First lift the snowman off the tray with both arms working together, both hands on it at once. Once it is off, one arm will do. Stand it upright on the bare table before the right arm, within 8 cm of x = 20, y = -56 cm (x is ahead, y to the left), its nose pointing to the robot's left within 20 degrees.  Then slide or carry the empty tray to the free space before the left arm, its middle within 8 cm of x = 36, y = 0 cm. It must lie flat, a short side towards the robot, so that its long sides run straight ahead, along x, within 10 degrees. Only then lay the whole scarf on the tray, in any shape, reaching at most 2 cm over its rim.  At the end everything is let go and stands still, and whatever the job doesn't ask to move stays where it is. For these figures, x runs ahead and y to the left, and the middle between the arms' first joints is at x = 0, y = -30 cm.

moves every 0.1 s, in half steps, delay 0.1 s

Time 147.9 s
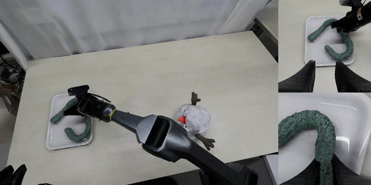C562 R435660316459587529587527542010 L422604252493565576600503507026

hold
hold
R500500500500500500524
R500500500500500500524
R500500500500500500518
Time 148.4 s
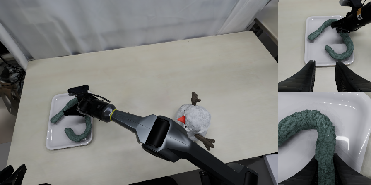C562 R435660316459587529587527542030 L422604252493565576600503507026

hold
hold
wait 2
R505470495
R511440492
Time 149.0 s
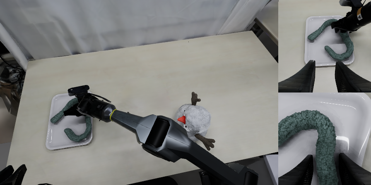C562 R435660316459587528587527542032 L422604252493565576600503507026

R532400491504498501500
R548370491506496501500
R577370499512492502500
R598380506518488501500
